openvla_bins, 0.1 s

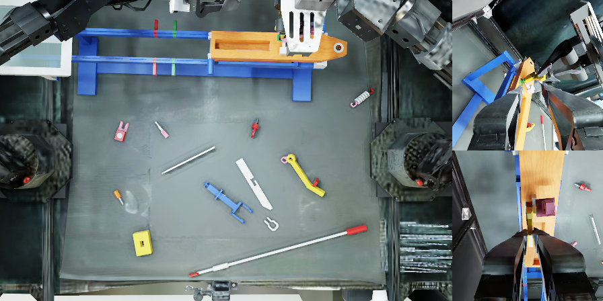R 102 -217 583, -3 1 100, -3 100 -1, 5. L 11 -257 574, 98 0 19, 16 51 -84, 22. Camera 839, 0 -2 -100

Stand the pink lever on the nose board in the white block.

128 128 129 128 128 128 0 128 128 128 128 128 128 93
